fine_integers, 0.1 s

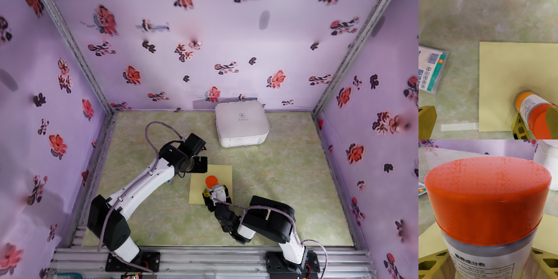R 282 -2 43, 92 33 -23, 35 -93 6, 52. L 331 90 171, 40 -8 -91, -3 -100 7, 87. Camera -83 17 985, 55 0 -83, 0 -100 0
28243,-167,4307,-22832,-4756,-18365,5223,33141,9029,17122,29975,-290,6290,8692

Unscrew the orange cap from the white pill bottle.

28510,52,4846,-22228,-3950,-18737,3498,30632,6861,16508,30564,-17,3702,8600
